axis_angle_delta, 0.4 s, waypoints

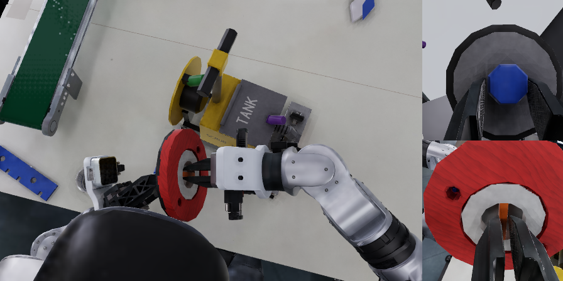R 179 16 235, -16 91 -39, 96 23 15, 6. L 173 56 219, 60 -63 49, -38 31 87, 34. Camera 83 -36 761, 27 7 -96, 24 -97 0

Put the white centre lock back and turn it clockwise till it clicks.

right position: -0.1 -0.3 0.0; rotation: -0.16 0.91 -0.39 32.7; gripper: 0.0
left position: -0.1 -0.3 0.2; rotation: -0.28 -0.05 -0.96 1.2; gripper: 2.0
